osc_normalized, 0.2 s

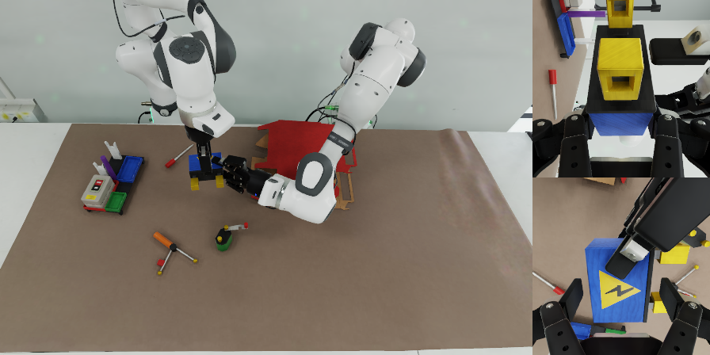R 492 -177 203, 1 1 -100, 99 13 1, 83. L 486 -153 182, -46 -89 1, 0 1 100, 47. Camera 1059 -56 891, -60 5 -80, 3 100 4

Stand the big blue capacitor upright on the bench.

[-0.002, 0.000, 0.016, 0.000, 0.000, 0.000, -0.89, 0.000, 0.000, 0.000, 0.000, 0.000, 0.000, 0.83]
